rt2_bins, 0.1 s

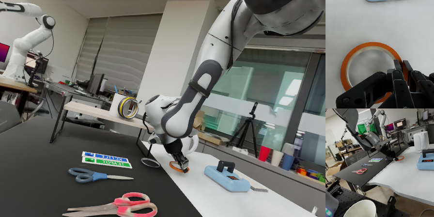R 591 -81 39, -2 -71 -71, -100 5 -3, 11. Camera 50 397 264, 88 -47 0, -44 -84 30

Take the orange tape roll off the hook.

0 128 128 126 128 128 128 255
